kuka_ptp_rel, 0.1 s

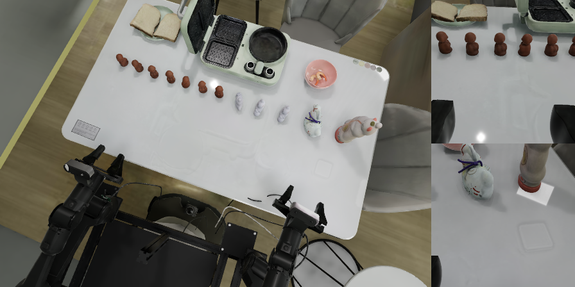R joints -12 45 -17 -26 2 23, 260 -344 190, 88 -20 -43, -18 -98 9, 83. L joints -4 8 -11 3 25 -5, 181 286 201, 95 -3 -31, -3 -100 0, 56. Camera 177 -74 944, 20 7 -98, 34 -94 0

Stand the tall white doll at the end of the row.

R: PTP_REL {A1 4.25, A2 -9.81, A3 1.62, A4 2.19, A5 5.12, A6 -0.86}
R: GRIP(83.6)
L: GRIP(55.9)
